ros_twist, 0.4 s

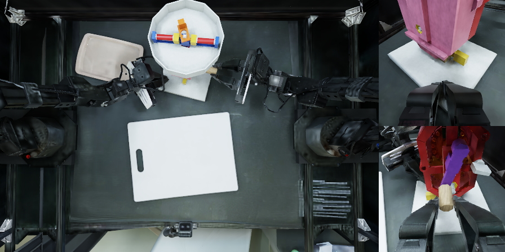R 197 -91 117, 27 94 -21, 96 -28 -1, 19. L 197 69 28, 38 -76 -53, -89 -45 1, 0. Camera 15 -8 701, 3 -1 -100, 0 -100 1

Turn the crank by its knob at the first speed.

right_twist: {linear: {x: -0.033, y: 0.010, z: 0.071}, angular: {x: 0.00, y: 0.00, z: 0.00}}
right_gripper: {position: 0.000}
left_twist: {linear: {x: 0.001, y: 0.000, z: 0.000}, angular: {x: -0.01, y: 0.00, z: -0.01}}
left_gripper: {position: 0.000}
